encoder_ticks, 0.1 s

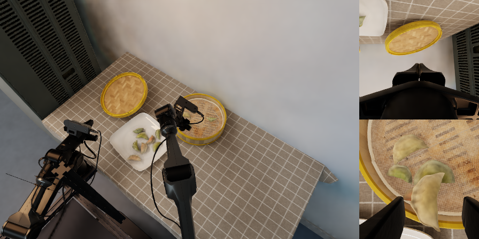R joints 46 134 -119 -23 63 58, 421 48 118, 45 -1 -89, -5 -100 -1, 46. L joints 21 -1 2 -4 24 6, 163 352 160, 88 31 -35, -30 95 8, 0. Camera -40 -284 1061, 42 31 -85, 59 -81 0
2570,3577,698,1789,2762,2706,46,2290,2040,2067,2002,2317,2115,0

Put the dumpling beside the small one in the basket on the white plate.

2563,3577,709,1798,2732,2708,47,2290,2040,2067,2002,2317,2115,0
